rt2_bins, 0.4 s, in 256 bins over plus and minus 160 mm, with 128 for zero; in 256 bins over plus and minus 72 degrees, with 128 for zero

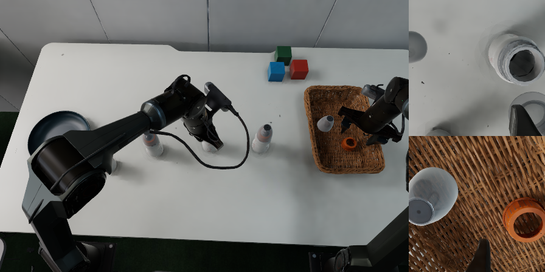R 364 -411 86, 0 2 -100, -50 -87 -2, 68. L 328 36 145, 12 -11 -99, -74 -67 -2, 21. Camera -4 1 858, 41 4 -91, 4 -100 -2

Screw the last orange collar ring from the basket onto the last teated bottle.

0 128 128 128 128 128 128 74 128 128 128 128 128 128 213
